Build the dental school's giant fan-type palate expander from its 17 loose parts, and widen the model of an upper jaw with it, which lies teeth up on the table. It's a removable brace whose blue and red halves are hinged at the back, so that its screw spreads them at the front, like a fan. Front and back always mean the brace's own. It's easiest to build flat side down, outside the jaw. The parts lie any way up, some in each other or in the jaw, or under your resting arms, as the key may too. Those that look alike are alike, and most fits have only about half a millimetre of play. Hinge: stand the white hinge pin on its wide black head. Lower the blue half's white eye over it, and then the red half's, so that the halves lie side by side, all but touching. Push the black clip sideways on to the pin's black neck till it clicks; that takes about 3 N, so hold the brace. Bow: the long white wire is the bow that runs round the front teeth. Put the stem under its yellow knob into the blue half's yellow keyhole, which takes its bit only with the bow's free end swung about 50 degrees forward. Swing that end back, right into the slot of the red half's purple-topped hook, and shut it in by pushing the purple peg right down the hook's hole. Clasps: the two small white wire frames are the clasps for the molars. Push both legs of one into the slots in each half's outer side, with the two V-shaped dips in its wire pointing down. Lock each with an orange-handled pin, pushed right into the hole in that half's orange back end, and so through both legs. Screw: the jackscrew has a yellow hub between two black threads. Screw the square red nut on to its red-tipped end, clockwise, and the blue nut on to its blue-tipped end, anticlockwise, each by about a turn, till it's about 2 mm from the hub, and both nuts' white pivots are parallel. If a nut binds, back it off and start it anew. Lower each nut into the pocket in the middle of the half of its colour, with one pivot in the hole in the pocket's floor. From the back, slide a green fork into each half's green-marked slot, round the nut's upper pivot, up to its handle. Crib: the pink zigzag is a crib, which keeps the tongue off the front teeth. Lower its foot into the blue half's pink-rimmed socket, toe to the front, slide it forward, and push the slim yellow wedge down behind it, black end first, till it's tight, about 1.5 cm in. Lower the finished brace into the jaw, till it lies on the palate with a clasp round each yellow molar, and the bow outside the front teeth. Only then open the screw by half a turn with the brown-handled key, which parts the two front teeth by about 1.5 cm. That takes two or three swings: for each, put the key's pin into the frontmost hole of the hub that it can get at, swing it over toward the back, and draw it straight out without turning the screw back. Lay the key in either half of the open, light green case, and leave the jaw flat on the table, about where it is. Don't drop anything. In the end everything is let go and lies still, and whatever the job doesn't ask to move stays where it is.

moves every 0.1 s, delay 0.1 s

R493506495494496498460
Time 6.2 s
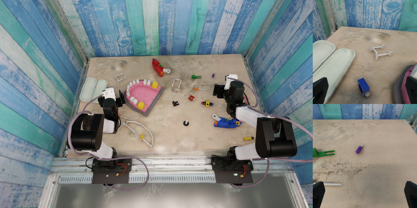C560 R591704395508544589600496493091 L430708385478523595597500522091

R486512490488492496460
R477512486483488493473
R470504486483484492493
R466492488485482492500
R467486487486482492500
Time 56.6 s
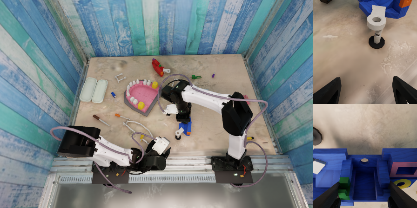C560 R534717346524597497518499598050 L507725314553554565578499437060

R504495498
R504495498
R504495498
R504495498
R503495498
R501496499
R500497499
R499498500
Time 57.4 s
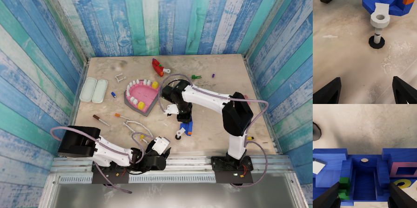C560 R536716346527596496518499598050 L507725314553554565578499437060

R498499501
R498499501
R498499501
R498499501
R498499501
R498499501
R498499501
R498499501
R498500500
R497500500
R497501500
R497501500
R498501500
R498501500
R498501500
R498502500
R498501501
R498501501
R498501501
R499502500
R499502500
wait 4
R500502500
R500503500
R500503500
R500503500
R500503499
R501503499
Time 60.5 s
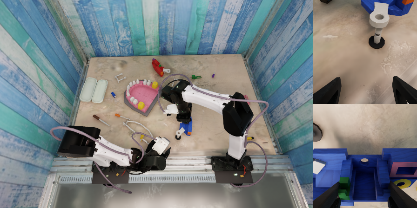C560 R535716346526597497518498598050 L507725314553554565578499437060

R501503499
R502503498
R502502499
R501501499
hold
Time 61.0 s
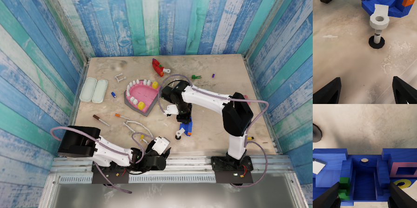C560 R535717346526597497518498598050 L507725314553554565578499437060

hold
R501500499
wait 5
R501501499
R501502499
R500503500
R499502501
R499502501
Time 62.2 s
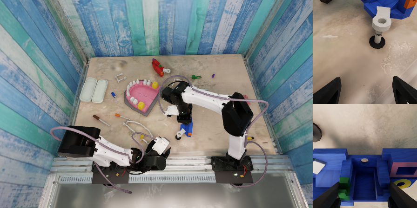C560 R536718345527596496518499598050 L507725314553554565578499437060

R499503500
R499502500
hold
hold
hold
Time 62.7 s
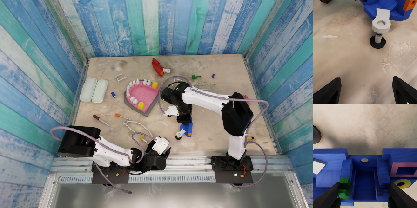C560 R536719345527596497518498598050 L507725314553554565578499437060

R500503501
R500507501
R500510501
R499511501
R499511501
R499512502
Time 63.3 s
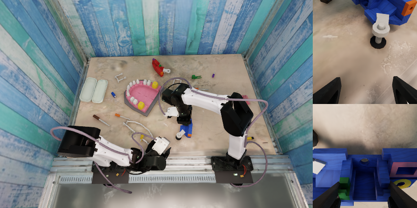C560 R536721345526596497518498598050 L507725314553554565578499437060

R499510502
R499510502
R499511501
R499511501
R500513501
